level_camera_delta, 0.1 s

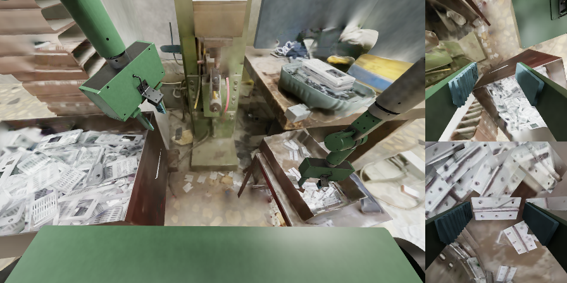R 424 608 261, -1 100 -10, -99 0 11, 74. L -156 255 298, 6 99 16, -37 17 -91, 54. Base. Head 0 50. Camera 1259, 0 77 64, 100 0 0

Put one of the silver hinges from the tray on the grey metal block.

R500500500500500500477 L500500500500500500501 B500500500
